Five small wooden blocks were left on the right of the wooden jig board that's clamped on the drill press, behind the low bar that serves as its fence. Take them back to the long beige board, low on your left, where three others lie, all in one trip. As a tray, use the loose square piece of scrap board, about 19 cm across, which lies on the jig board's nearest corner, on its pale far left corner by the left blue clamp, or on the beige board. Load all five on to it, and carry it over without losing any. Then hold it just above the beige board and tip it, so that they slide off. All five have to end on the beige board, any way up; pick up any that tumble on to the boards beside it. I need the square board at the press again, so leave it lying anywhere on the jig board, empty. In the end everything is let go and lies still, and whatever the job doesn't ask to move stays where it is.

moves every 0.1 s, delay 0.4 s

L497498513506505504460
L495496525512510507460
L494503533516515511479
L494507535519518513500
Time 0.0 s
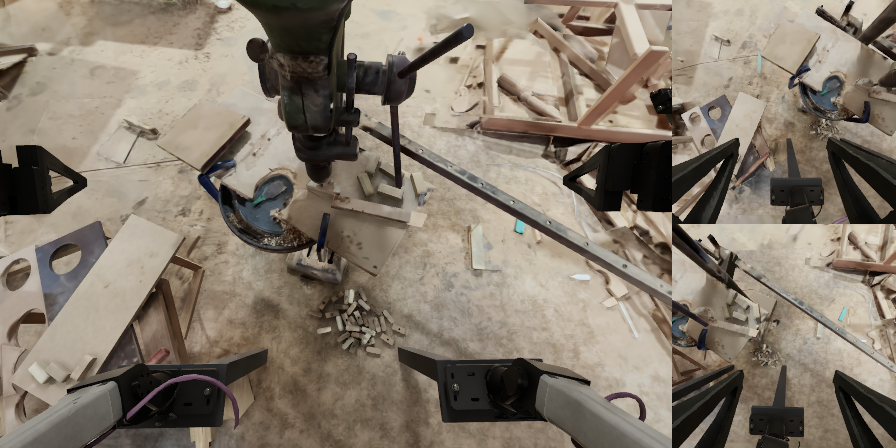C570 R586578293495588548600504503090 L408578289499589546600501502090

L494511534521520514500
L494509534523521515500
L495507536524522516500
L496506537525522517500
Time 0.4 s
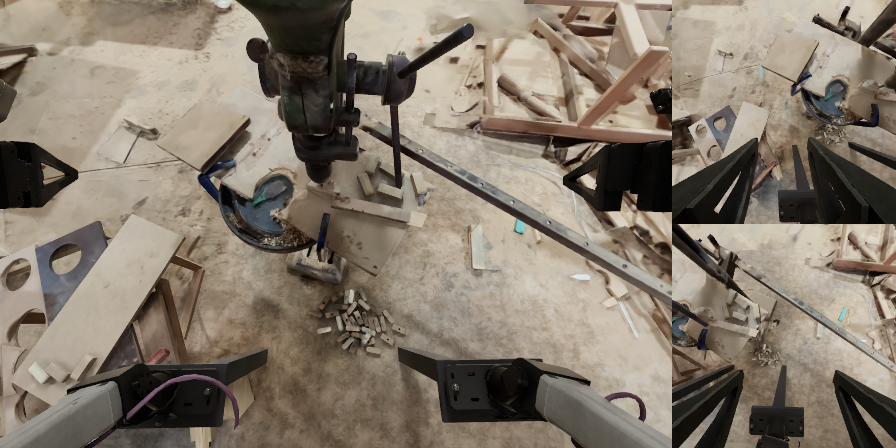C570 R586578293495588548600504503090 L407581295498585552600506494050

L496505538525522517500
L496505537525522518500
L496503537526522518500
L496503537526522518500
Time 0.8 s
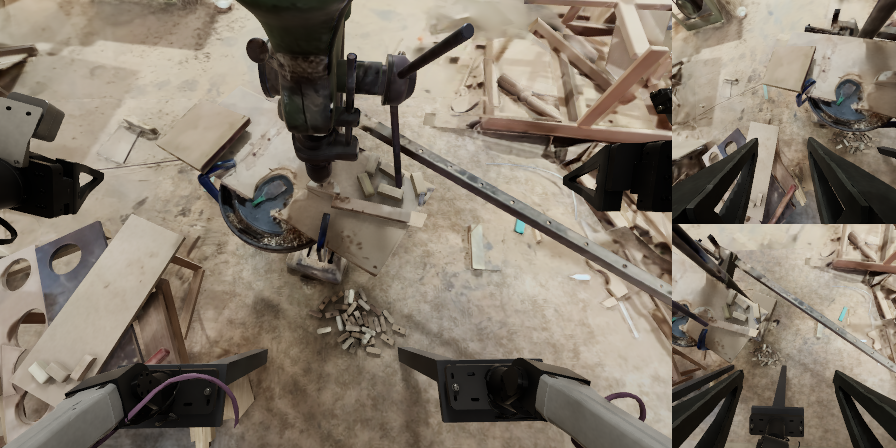C570 R586578293495588548600504503090 L405591302499577564595520477050

L497505536525522518500
L497508536524522518500
L499508533524522518500
L500508531524522519500
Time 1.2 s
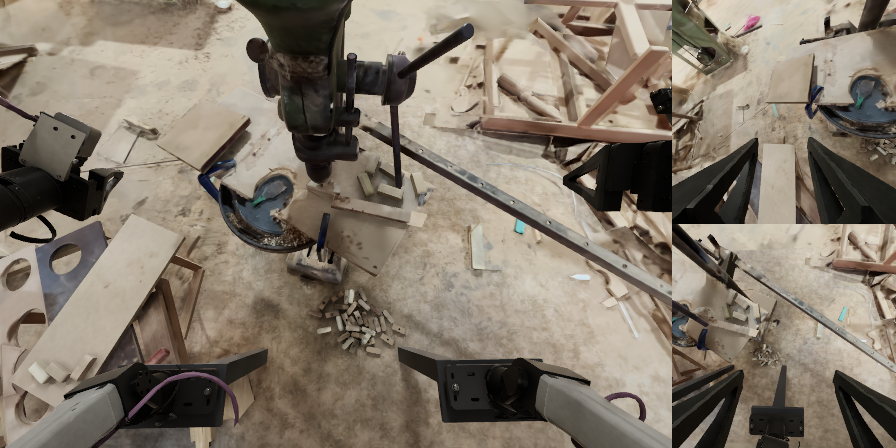C570 R586578293495588548600504503090 L404599310503565576586537465050

L501507529525522519500
L501506527525522519500
L502507524525521519500
L503506522525521519500
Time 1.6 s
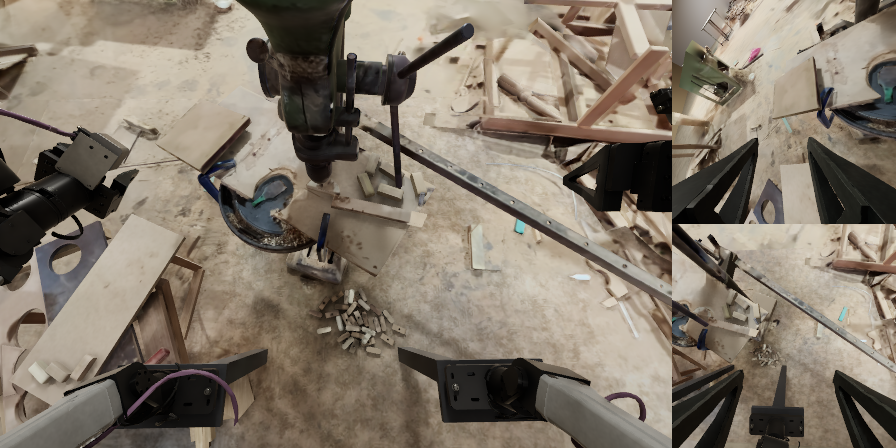C570 R586578293495588548600504503090 L403609317509554584572554457050

L504507520524521518500
L504508519524521518500
L504510517524520518500
L505512515524520518500
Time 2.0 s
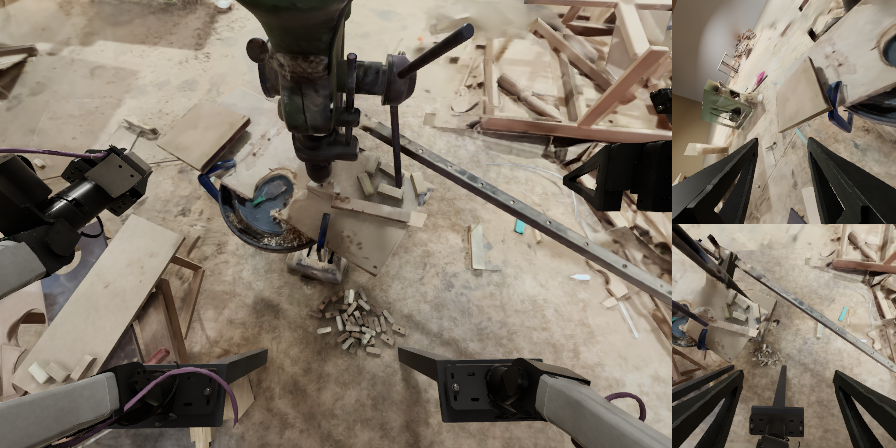C570 R586578293495588548600504503090 L402618324518542589555570455050

L505513515523520517500
L504512516524519517500
L503512516523517515500
L503512513520515513500
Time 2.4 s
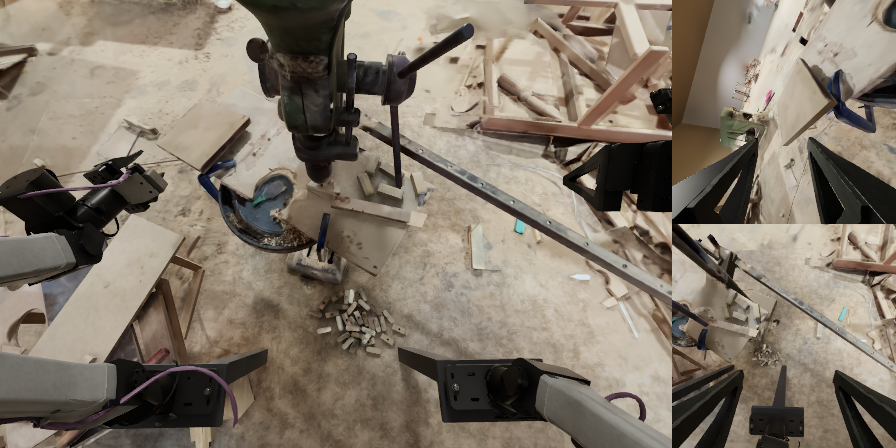C570 R586578293495588548600504503090 L403627329529531590537583459050

L504509509516513510500
L503506508514511509500
L503505507513510508500
L502508505510508506500
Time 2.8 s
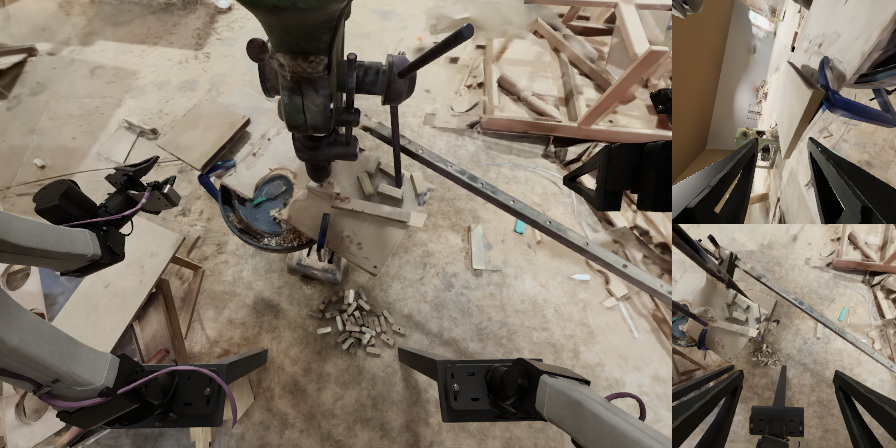C570 R586578293495588548600504503090 L403637333540521589521593468050

L502509503508507505500
L502508502507506504500
L501507503506506503500
L501508503505505503500
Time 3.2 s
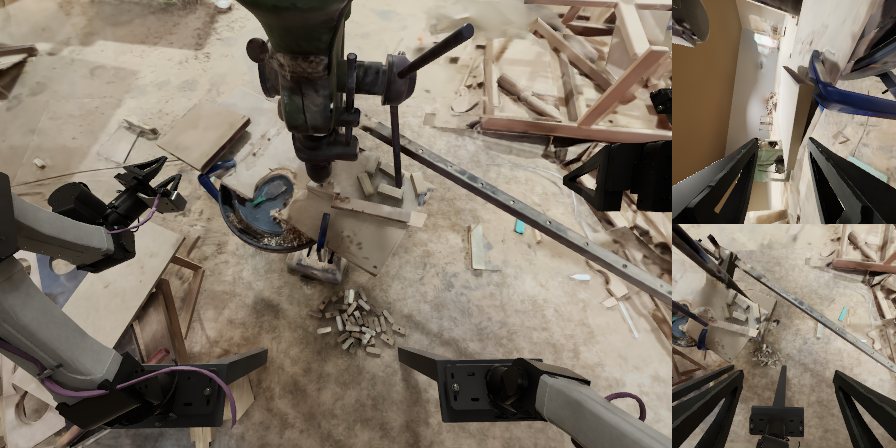C570 R586578293495588548600504503090 L404641336547514587511597478050

L501509503505505503500
L501509502504504502500
L501507500503504501500
L501505499501503501500
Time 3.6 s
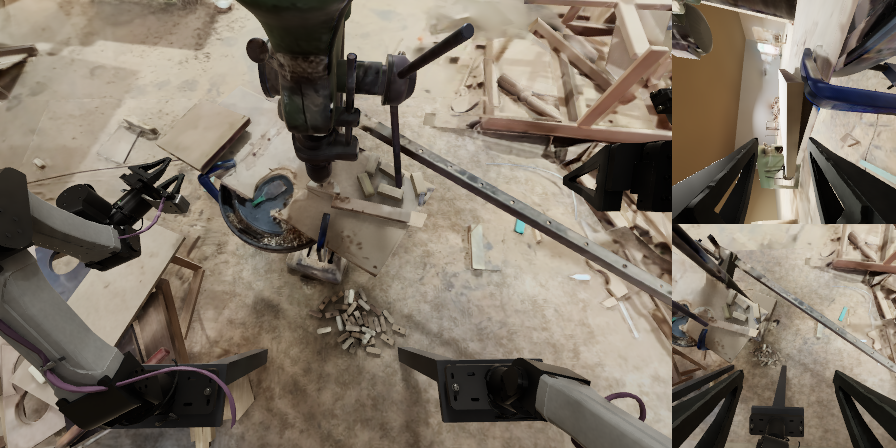C570 R586578293495588548600504503090 L404644337551511586507598484050

L501503498
L500503499
L500503499
L500503499
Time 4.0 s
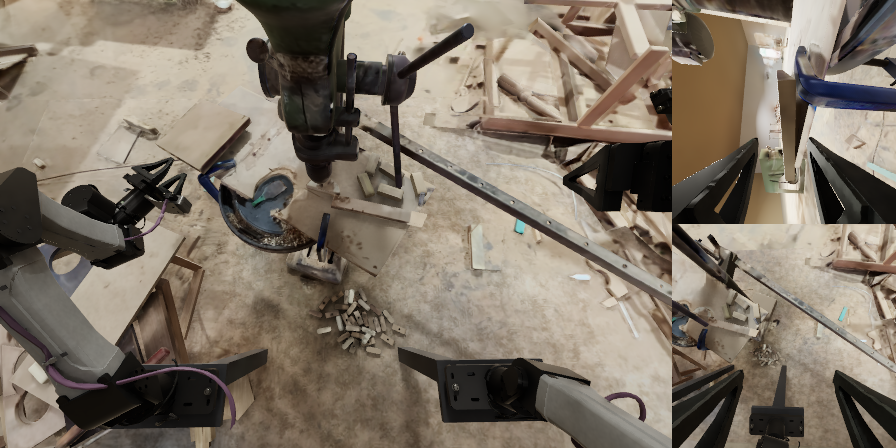C570 R586578293495588548600504503090 L404645338553509585504599487050

L499503499
L499504499
L500504499
L501504499
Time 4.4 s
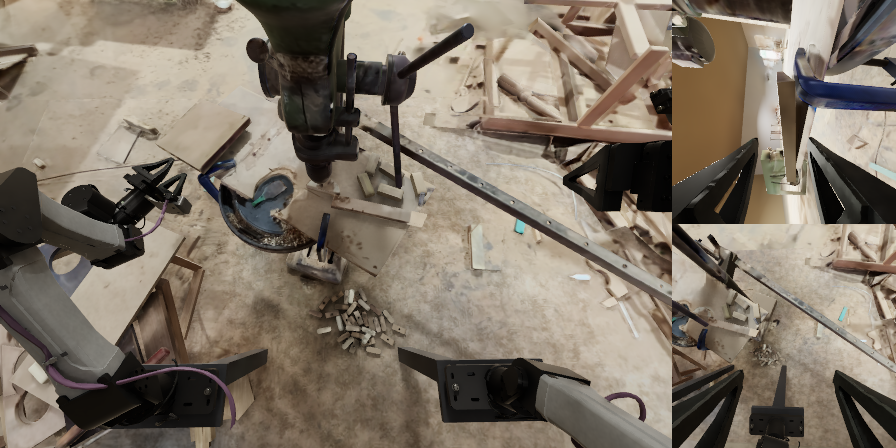C570 R586578293495588548600504503090 L405645338553508584503599488050

L501503500
hold
hold
hold
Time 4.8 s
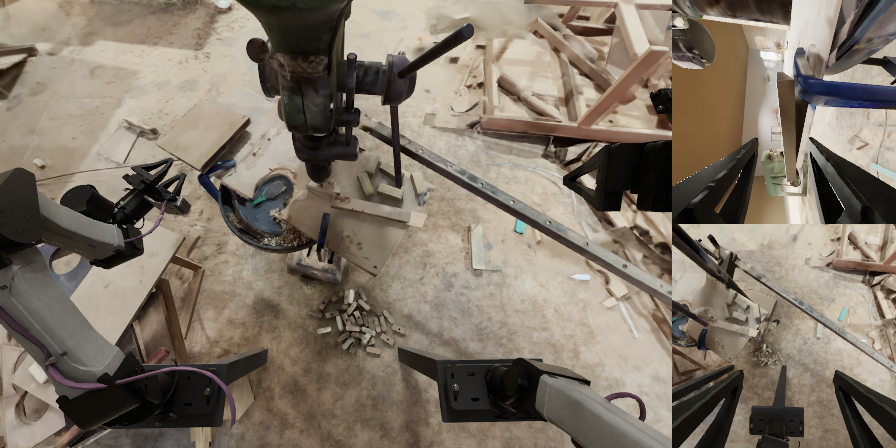C570 R586578293495588548600504503090 L404645338554508584503599488050

hold
hold
L502499506499499499500
L504499512499497499500
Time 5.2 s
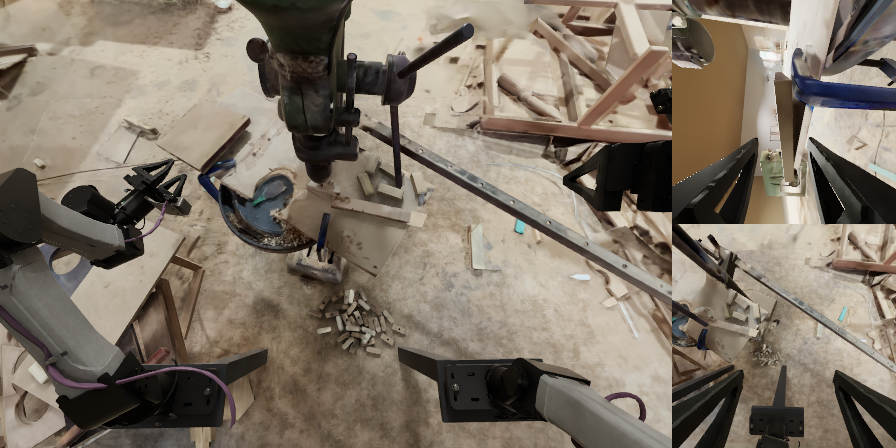C570 R586578293495588548600504503090 L404646338554509584503599488050

L507499517499497499500
L511499520499497499500
L512500520
L510501517498498498500
L506502514498498498500
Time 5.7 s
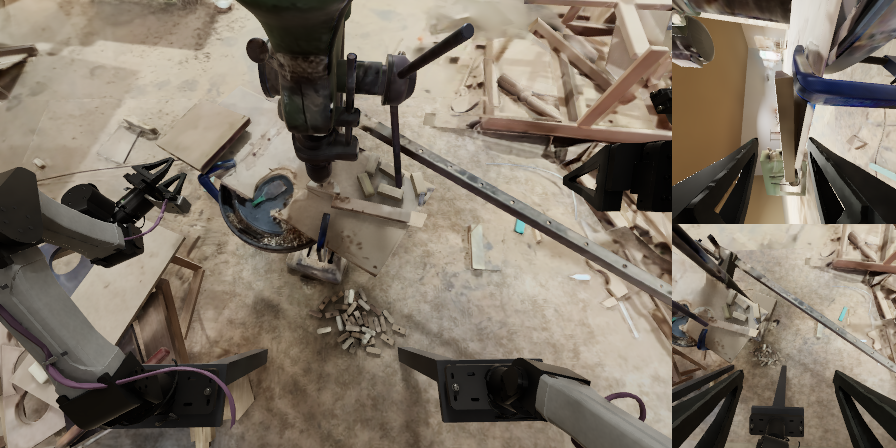C570 R586578293495588548600504503090 L404646339554509584503599488050

L504502511498498498500
L504502510498497498500
L505501510498498498500
L505501510499498498500
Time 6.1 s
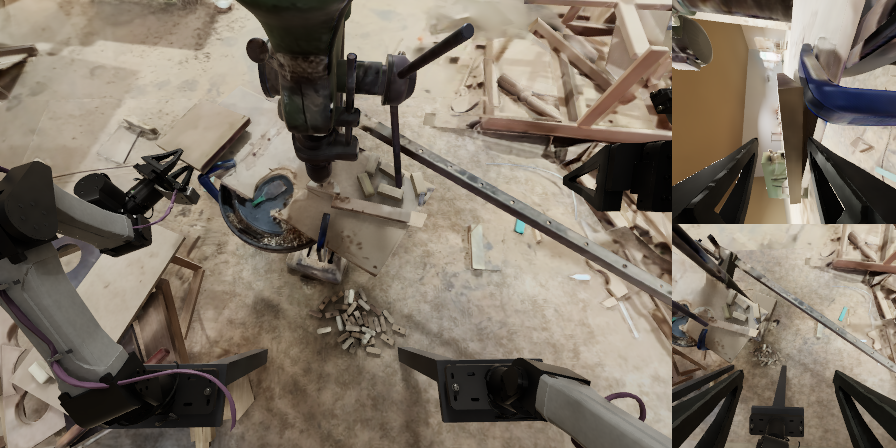C570 R586578293495588548600504503090 L409645345554508584502599489050

L503500508
L503501507
L503500507
L503499506
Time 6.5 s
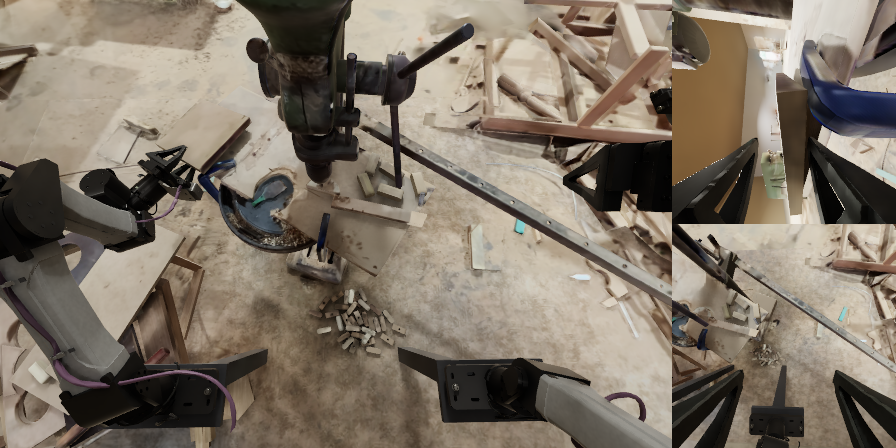C570 R586578293495588548600504503090 L410645347554509584502599488050

L502499504
L501500503
L500500503499498499495
L500500502
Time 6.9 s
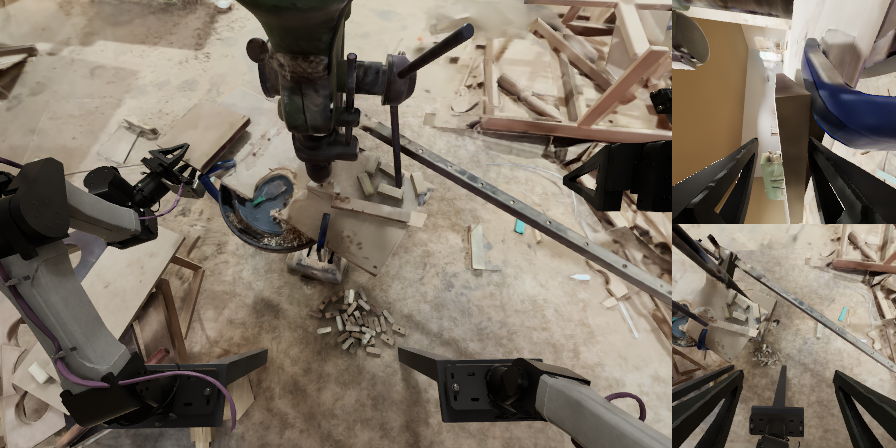C570 R586578293495588548600504503090 L411646349554508584503599488050

L500500502
L501499502
hold
hold
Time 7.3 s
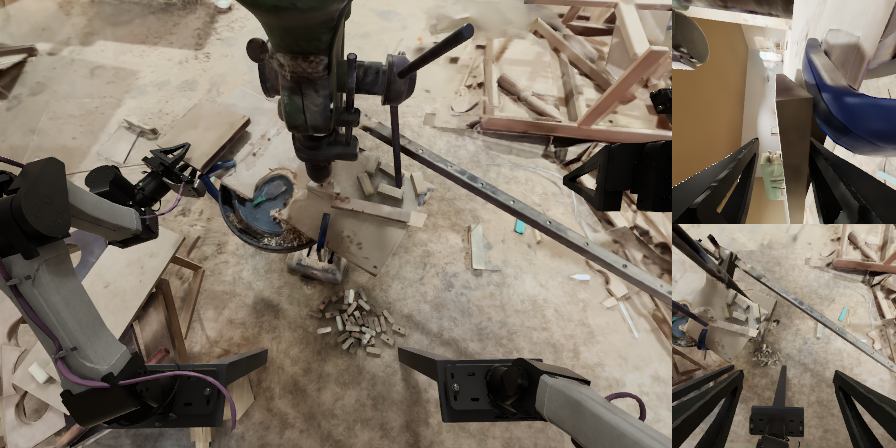C570 R586578293495588548600504503090 L411646349554509584503599488047

L499499500500500500484
L499499500500500500484
L499499500500500500491
hold
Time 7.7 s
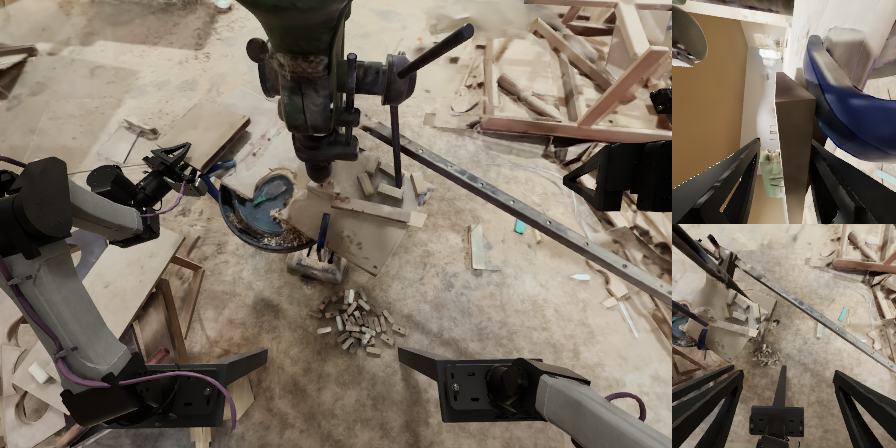C570 R586578293495588548600504503090 L412646350553509584504599487046

L499498500
L499498500
L499498500501500500470
L499498500501500500470
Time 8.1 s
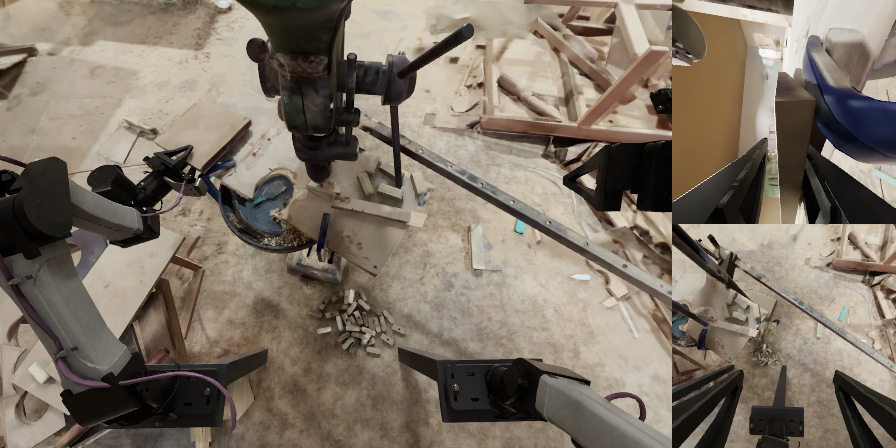C570 R586578293495588548600504503090 L412646350553509584504599487030

L499499500501500500483
L500500500500500500484
L500500500500500500483
hold
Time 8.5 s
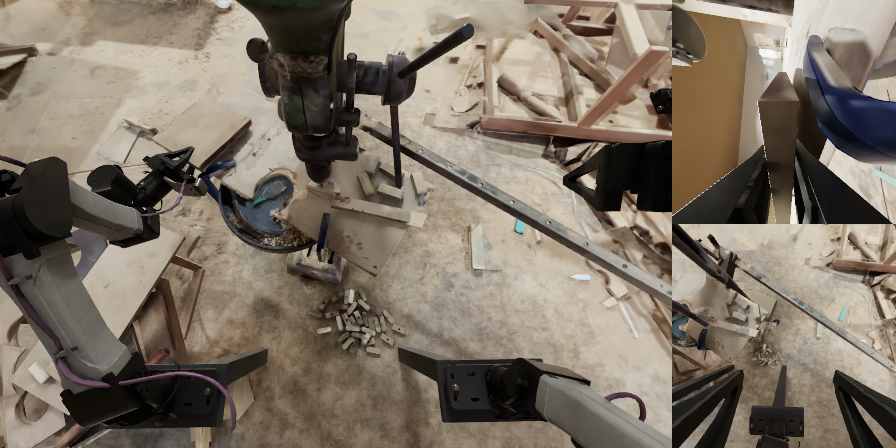C570 R586578293495588548600504503090 L412646350553509585504599487018

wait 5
L500497500498500499490
L500495500496500499490
L500482500495500498490
L499468499493499498490
L499456497496497499490
L499447496500496501490
L499443496504495503490
L499455497504495504490
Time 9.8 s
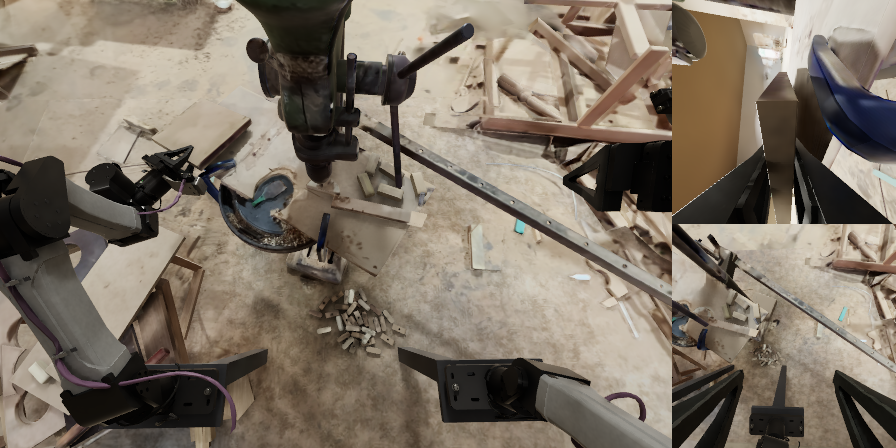C570 R586578293495588548600504503090 L412645350553511584505599484018

L502459489503492504490
L505461481502490505490
L507462477502489505490
L509461474503487507490
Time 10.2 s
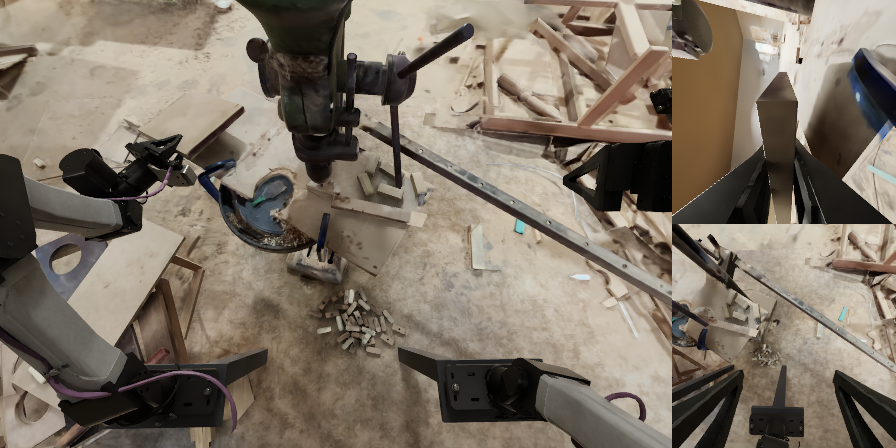C570 R586578293495588548600504503090 L411632349550513586506598482018

L510466470502484507490
L512474466500483507490
L515480467500483507490
L515483468500482507490
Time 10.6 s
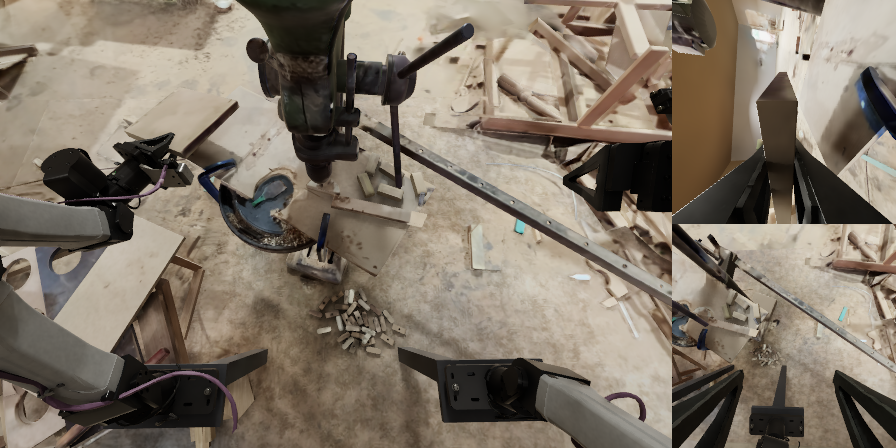C570 R586578293495588548600504503090 L413623342541516590506598480018

L516486467499482507490
L518484469500482506490
L519480473503483506490
L517481476504484505490
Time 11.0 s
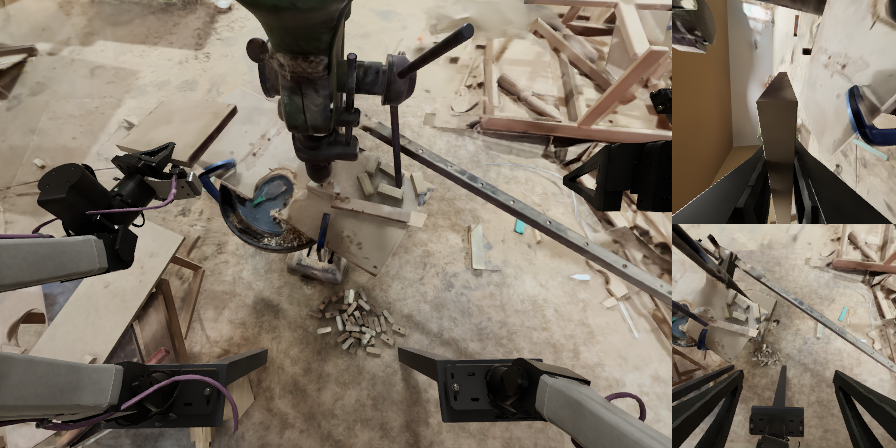C570 R586578293495588548600504503090 L419618331528521594504597477018

L516482476505484504490
L515482475506483503490
L513481478507484502490
L512481476508484500490
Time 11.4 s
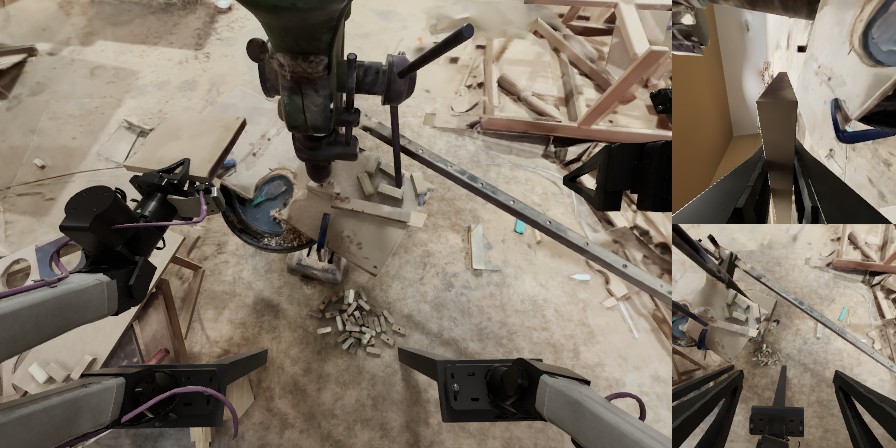C570 R586578293495588548600504503090 L430615320516525595501597474018

L511481474510484499490
L510483475510485498490
L509485473511485497490
L508484471513485494490
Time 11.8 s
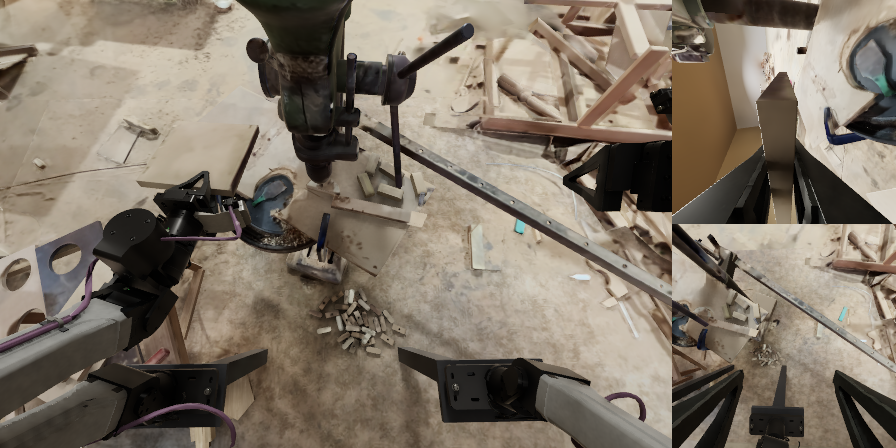C570 R586578293495588548600504503090 L441613312508524597499597476018

L508484470513486493490
L507489468512487492490
L504492467512486492490
L505496465511487492490
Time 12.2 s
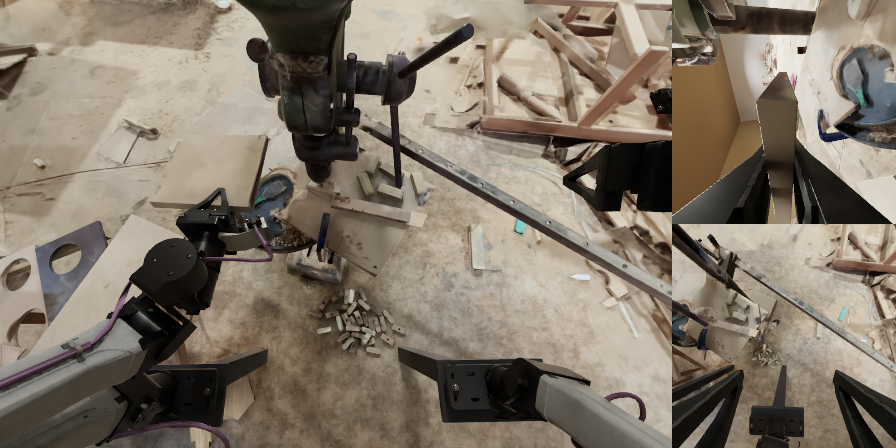C570 R586578293495588548600504503090 L449613303501521598499598479018

L498493475510488492490
L499493477509491493490
L504495475509494494490
L512502468507498497490
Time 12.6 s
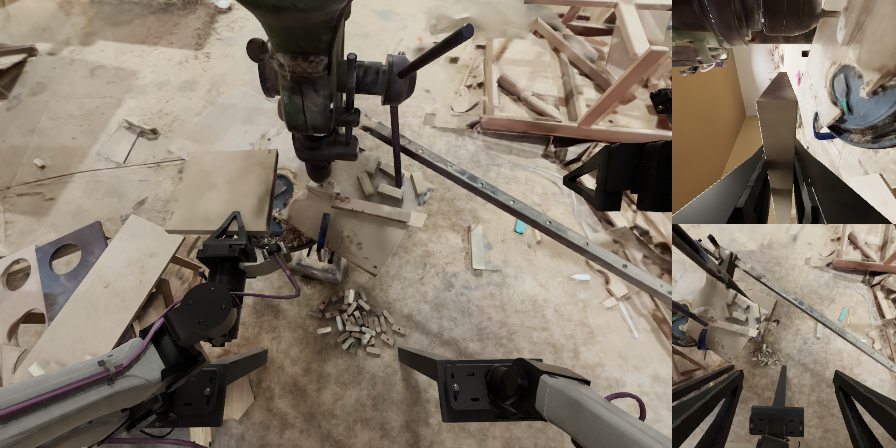C570 R586578293495588548600504503090 L457615292498515599500599485018

L510501474506498497490
R499503508502501500460 L511498478505498496490
R498506517504501499460 L516500480505499497490
R497508524505502499478 L525503477504502499490
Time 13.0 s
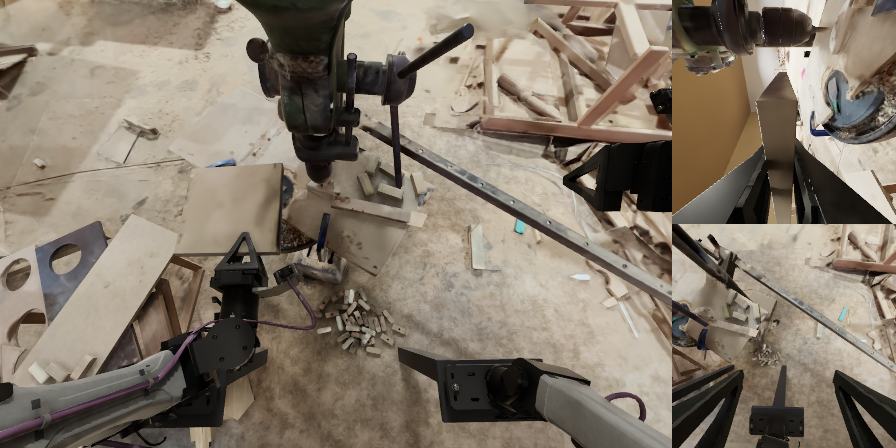C570 R586578293495588548600504503090 L462617284496510599500600490018

R497505524506502499500 L523502482504502499490
R493512526504502499500 L524499485503501497490
R489520527503500500500 L526499486503500497490
R484527529501499500500 L533501484503502499490
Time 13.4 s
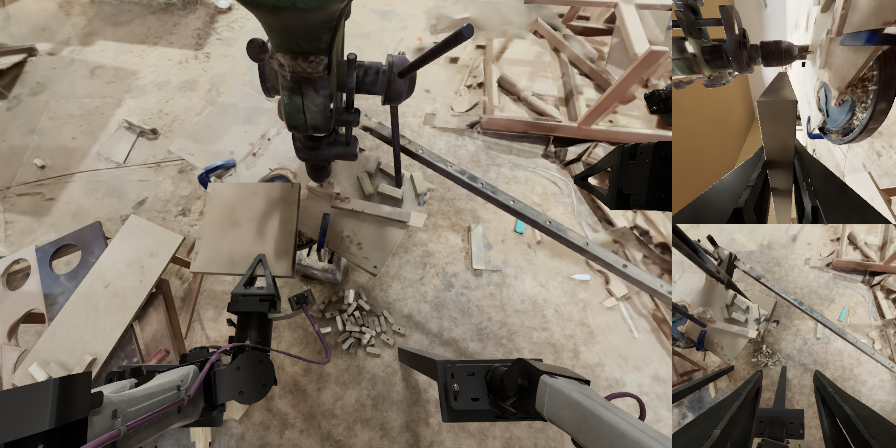C570 R586579294496587549600503502050 L469621275501507600496600493018

R488523525 L526503487
R487521526502500500500 L525505489502501502490
R486522526503500500500 L528502489502501501490
R483527528502499500500 L536503487501502501490
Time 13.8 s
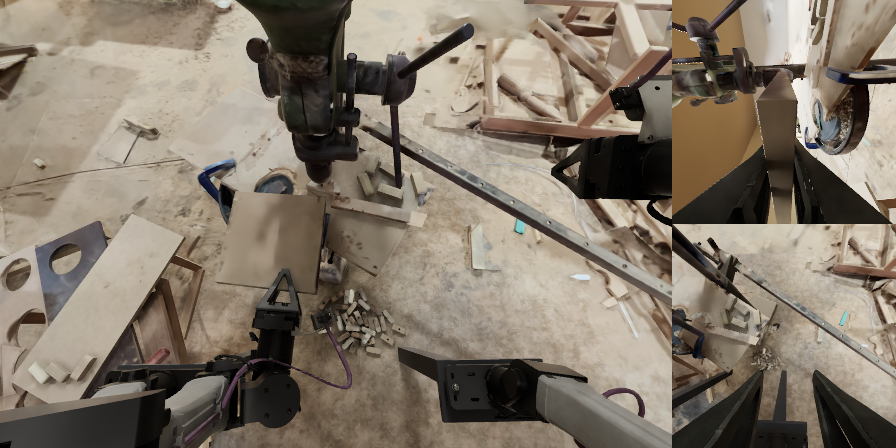C570 R582585300495587550600503504049 L480623270508505600497600495018

R486524524 L529502489501502501490
R486523525502500500500 L528504490501502502490
R485523526502500499500 L529508491501502503490
R482528527502499499500 L537509490501503503490
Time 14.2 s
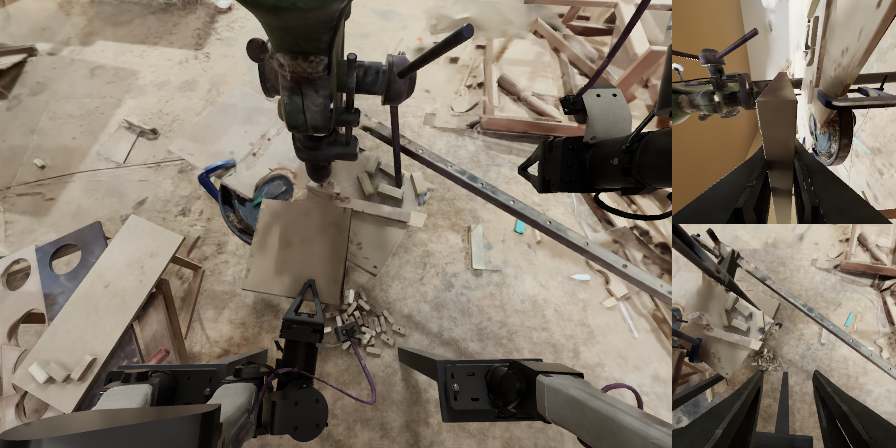C570 R577593306494588548600504506049 L491626266513504599496600496018

R485525523 L531505491501503503490
R486526522501499500500 L531506491501503502490
R484526524 L532509491501503502490
R481531526501499500500 L538511491500504501490
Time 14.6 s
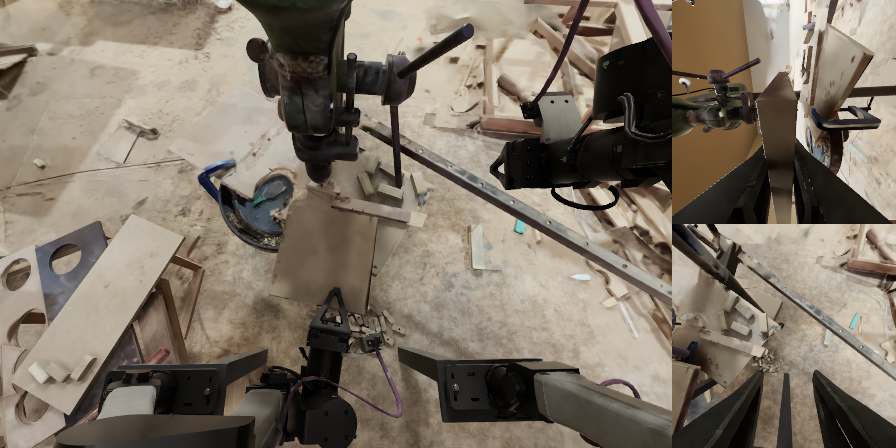C570 R572602312493588546600504509049 L502628263517504598498600496018

R484526520 L530507492500504501490
R485527519501499500500 L521510494500503501490
R485528518501499499500 L516517495
R481535519499498499500 L516524496501502502490
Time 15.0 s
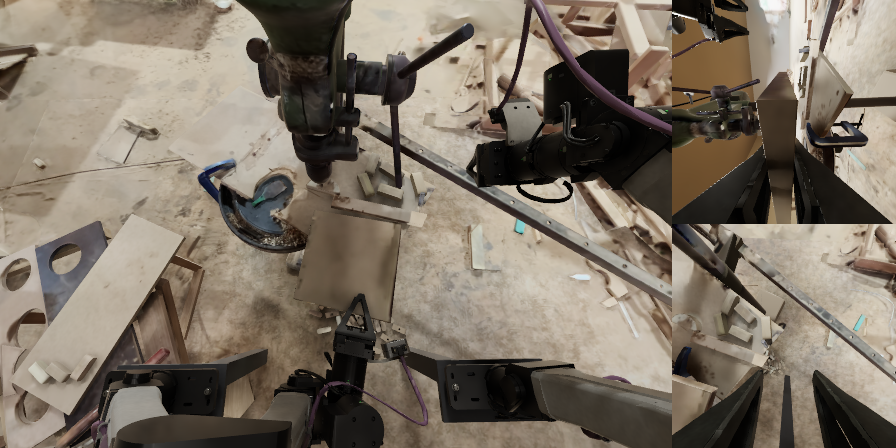C570 R567612318492589544599503511049 L513630261520503598499600497018

R484529515 L513517496
R485529515499499499500 L508514497
R487525515 L505509497
R486526515500499499500 L505510497
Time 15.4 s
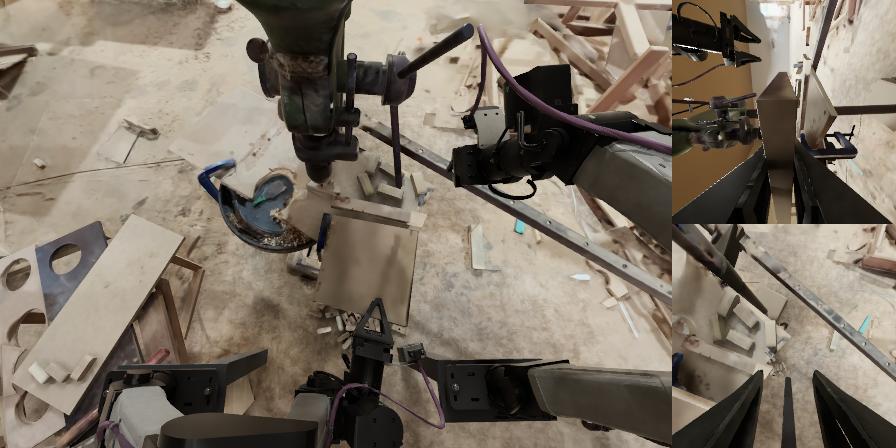C570 R562621322491590542599503514049 L521635260522504597499600496018

R487524513 L503511497
R490518512 L503508497
R491513512 L503504497
R492510512502500500500 L503502498
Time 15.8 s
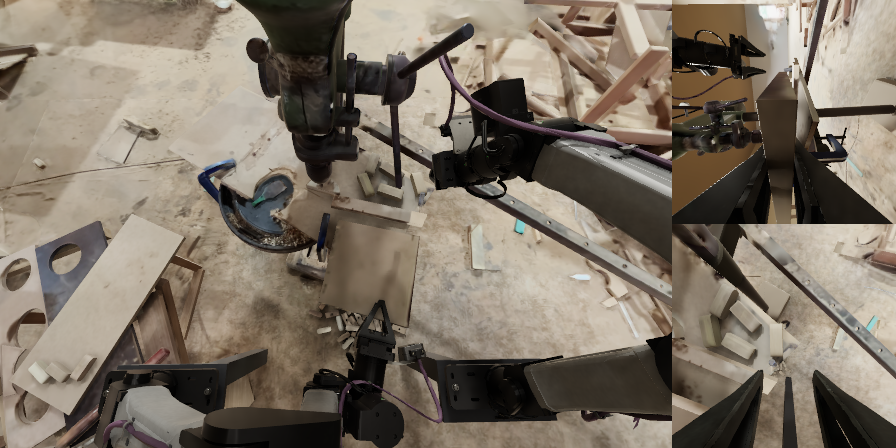C570 R558631325491592539599503516049 L523641259523504597497600497018

R493509511 L502501498500501500490
R493509509 L502502497
R493507510 L502502497
R492506510501500500500 L501503498
